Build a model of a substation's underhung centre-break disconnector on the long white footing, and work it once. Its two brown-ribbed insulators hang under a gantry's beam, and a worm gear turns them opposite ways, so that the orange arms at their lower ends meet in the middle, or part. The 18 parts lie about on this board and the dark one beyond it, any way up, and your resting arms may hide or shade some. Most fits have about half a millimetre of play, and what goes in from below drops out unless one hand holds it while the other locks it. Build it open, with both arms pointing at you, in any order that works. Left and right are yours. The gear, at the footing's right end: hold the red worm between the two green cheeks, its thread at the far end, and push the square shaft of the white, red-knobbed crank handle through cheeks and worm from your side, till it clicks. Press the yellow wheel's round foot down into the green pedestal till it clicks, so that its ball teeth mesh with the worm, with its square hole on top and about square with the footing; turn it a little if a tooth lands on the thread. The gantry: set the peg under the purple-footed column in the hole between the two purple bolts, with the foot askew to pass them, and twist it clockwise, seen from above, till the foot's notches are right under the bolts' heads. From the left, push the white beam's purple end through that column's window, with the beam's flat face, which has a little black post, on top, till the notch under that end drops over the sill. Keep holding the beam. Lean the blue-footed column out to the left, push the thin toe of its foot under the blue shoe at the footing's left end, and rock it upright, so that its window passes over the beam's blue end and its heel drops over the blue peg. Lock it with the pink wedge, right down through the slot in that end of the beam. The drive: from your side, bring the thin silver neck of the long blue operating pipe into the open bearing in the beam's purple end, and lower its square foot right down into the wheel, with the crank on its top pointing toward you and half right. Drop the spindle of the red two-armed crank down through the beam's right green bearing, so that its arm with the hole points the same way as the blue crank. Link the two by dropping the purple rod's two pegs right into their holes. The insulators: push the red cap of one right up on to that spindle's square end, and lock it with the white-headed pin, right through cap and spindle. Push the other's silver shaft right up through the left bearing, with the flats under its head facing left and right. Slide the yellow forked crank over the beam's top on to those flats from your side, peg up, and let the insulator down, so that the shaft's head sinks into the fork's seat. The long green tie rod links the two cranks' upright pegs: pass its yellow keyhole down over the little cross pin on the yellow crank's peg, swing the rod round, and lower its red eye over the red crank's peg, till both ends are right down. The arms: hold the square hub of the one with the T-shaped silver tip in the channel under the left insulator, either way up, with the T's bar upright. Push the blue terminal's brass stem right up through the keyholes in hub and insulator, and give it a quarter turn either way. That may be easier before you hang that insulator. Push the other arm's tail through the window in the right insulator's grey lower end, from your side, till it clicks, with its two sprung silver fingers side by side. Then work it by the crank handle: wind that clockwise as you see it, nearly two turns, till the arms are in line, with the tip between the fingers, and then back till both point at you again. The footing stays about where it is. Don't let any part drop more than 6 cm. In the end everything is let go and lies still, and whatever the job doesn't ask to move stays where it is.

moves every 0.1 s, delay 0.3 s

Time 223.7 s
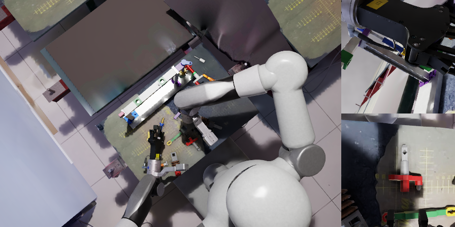C586 R522818254508592461424480438029e584718296 L487813261508507599552585490023e452753148

R503515492e498513503
R502513494e499514503
R502510494
R501507496
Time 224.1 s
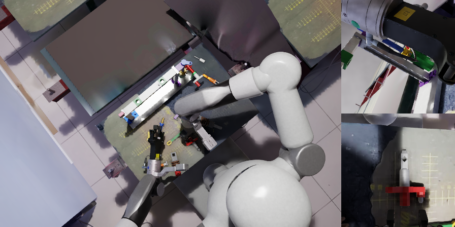C586 R523826250508592462424482438029e581722296 L487813261508507599552585490023e452753148

R501506497
R501506497
R501507497
R501507497
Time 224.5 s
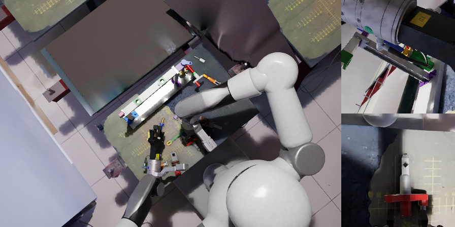C586 R524829249508592462424481438029e581726297 L487813261508507599552585490023e452753148

R501505498
R501503499
R500502500500500500472
R500501500500500500472
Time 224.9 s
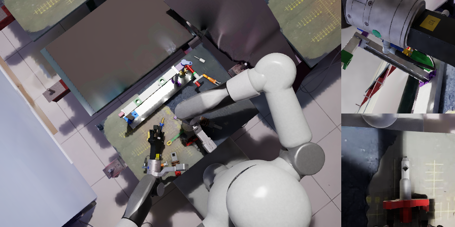C586 R524831248509592461424481438029e580727297 L487813261508507599552585490023e452753148

R500501500500500500484
R500501500500500500488
R500500500500500500488
R500500500500500500488
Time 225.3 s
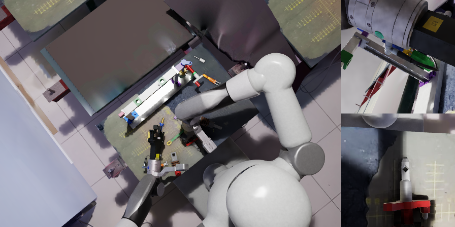C586 R524832248508592461424481438013e580727297 L487813261508507599552585490023e452752148

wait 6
R500487500 L500497503496501493500
R501473500501500501490 L500493507493502486500
R499463502504500503490 L498487508494501486500
R500461503507501505490 L499489507495501489500
R501462502508501505490 L499490506496501490500
R500463504509501506490 L499491505496501490500
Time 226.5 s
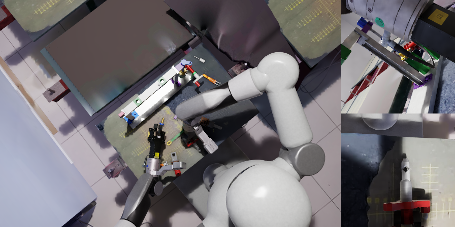C586 R525824247508593463424482438013e583722297 L487812263512515598564575481023e452750147

R498462507510501507490e520478497 L499491505495501489500
R498462507510501506490e520480497 L499491506495501489500
R497463508510502507490 L498490507496501489500
R496463510511502508490 L499490506496501489500
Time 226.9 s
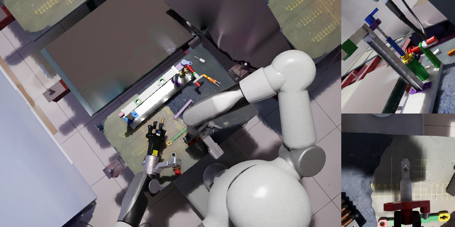C586 R525809249500597475424484437013e590711295 L488809265517520596574562474023e452747145

R496465510511502507490 L498491506496501490500
R494466512511501507490 L498491506495501489500
R493466514512501508490 L498491507494501488500e501499496
R494470512511502507490 L497491506496501491500e501501497
